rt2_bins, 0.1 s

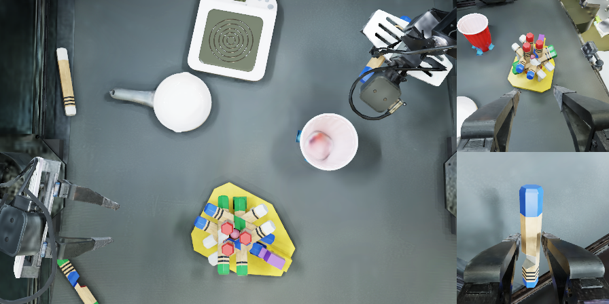R 236 -240 85, 13 13 -98, 56 81 18, 22. L -52 199 259, -16 -83 -54, -98 19 0, 37. Camera 7 -5 863, 7 6 -100, 0 -100 -6

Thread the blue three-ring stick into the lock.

0 123 131 133 134 123 131 255 128 128 128 128 128 128 99
